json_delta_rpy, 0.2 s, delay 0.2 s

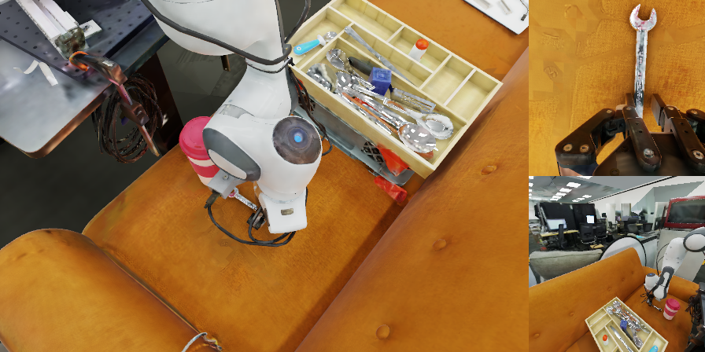R 465 -92 13, -14 1 -99, 6 100 0, 27. Camera 611 -325 730, -25 38 -89, 85 53 -1

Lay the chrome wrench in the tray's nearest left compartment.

{"arm": {"position": {"x": 0.5, "y": -0.2, "z": -0.5}, "rotation": {"roll": 0.0, "pitch": 0.0, "yaw": 0.3}, "grip": 0.27}}
